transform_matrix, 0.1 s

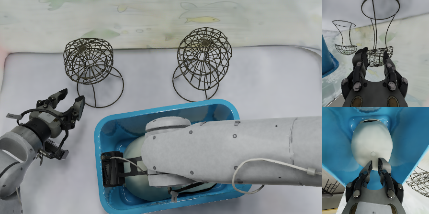R 358 32 163, 12 9 -99, 99 9 12, 16. L 513 239 149, 75 -47 -46, 52 85 -3, 40. Camera 239 29 919, 30 -1 -95, -2 -100 0
right matrix: -0.103 0.988 0.116 0.358 0.992 0.093 0.090 0.032 0.078 0.124 -0.989 0.163; gripper: 0.016
left matrix: -0.406 0.518 0.753 0.513 0.214 0.855 -0.473 0.239 -0.889 -0.030 -0.458 0.149; gripper: 0.040

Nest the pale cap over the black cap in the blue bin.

right matrix: -0.103 0.988 0.115 0.358 0.992 0.093 0.088 0.032 0.076 0.123 -0.989 0.161; gripper: 0.000
left matrix: -0.406 0.518 0.753 0.513 0.215 0.855 -0.472 0.239 -0.888 -0.029 -0.458 0.149
